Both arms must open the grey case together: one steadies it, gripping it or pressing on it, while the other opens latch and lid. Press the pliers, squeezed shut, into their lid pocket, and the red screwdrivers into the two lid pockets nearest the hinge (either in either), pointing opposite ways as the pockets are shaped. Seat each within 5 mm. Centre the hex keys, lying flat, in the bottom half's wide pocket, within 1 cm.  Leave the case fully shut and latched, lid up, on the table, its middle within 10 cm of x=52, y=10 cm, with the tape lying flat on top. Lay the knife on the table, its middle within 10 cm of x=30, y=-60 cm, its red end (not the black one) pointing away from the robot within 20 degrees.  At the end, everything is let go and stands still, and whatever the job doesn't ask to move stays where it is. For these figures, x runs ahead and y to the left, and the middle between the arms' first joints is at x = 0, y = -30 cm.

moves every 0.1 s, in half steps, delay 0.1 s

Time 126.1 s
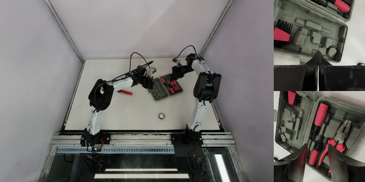C559 R563692394434571524570546555041 L525695376576561522555459427000

R594468527487570544500 L514492492503508495500
R566486519496546530500 L513492494503508495500
R540496515501526517500 L511492493503508495500
R522486518509512508500 L510494495503508495500
R516480517512506503500 L509496496502506497500
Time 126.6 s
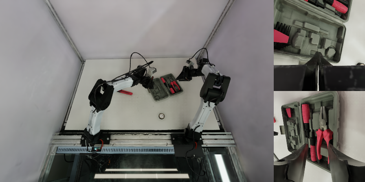C559 R575694395432563538573565522041 L526694376577560521553458426000

R516478517512504503500 L507498497
R517476515512502503500
R518474513511502502500
R516474512511502502500
R517476510512502500500
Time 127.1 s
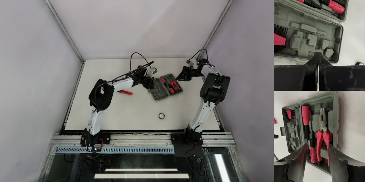C559 R575694396432561540572566522041 L527694375578559519550458424000

R517478510510502499500
R515480509508502498500
R510484506507500497500
R505490508
R501492506
